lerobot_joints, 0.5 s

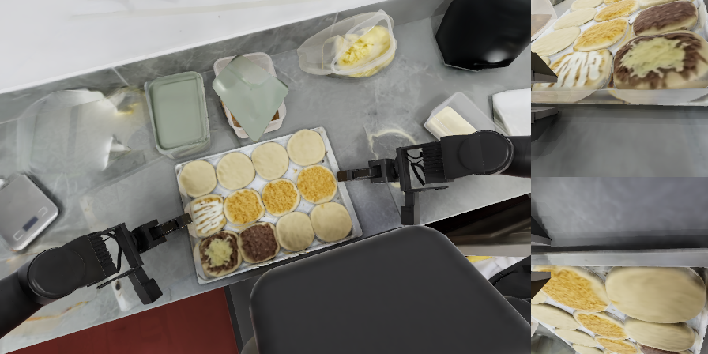R joints 70 -101 -24 -122 53 -13 -2, 296 -203 26, 27 68 -68, 1 71 71, 25. L joints 53 106 4 -120 -53 -11 11, 299 231 27, 27 -68 -68, 0 71 -70, 24. Camera 163 53 754, 25 -7 -97, -27 -96 0
{"right_j1.pos": 69.5, "right_j2.pos": -100.6, "right_j3.pos": -24.3, "right_j4.pos": -121.7, "right_j5.pos": 53.1, "right_j6.pos": -13.2, "right_j7.pos": -2.4, "right_grip.pos": 24, "left_j1.pos": 52.8, "left_j2.pos": 106.2, "left_j3.pos": 4.4, "left_j4.pos": -120.1, "left_j5.pos": -52.8, "left_j6.pos": -10.8, "left_j7.pos": 10.6, "left_grip.pos": 23}

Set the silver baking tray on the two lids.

{"right_j1.pos": 71.4, "right_j2.pos": -102.8, "right_j3.pos": -24.5, "right_j4.pos": -121.9, "right_j5.pos": 52.7, "right_j6.pos": -10.8, "right_j7.pos": -2.9, "right_grip.pos": 17, "left_j1.pos": 56.5, "left_j2.pos": 107.6, "left_j3.pos": 6.5, "left_j4.pos": -120.3, "left_j5.pos": -52.1, "left_j6.pos": -9.0, "left_j7.pos": 11.0, "left_grip.pos": 17}
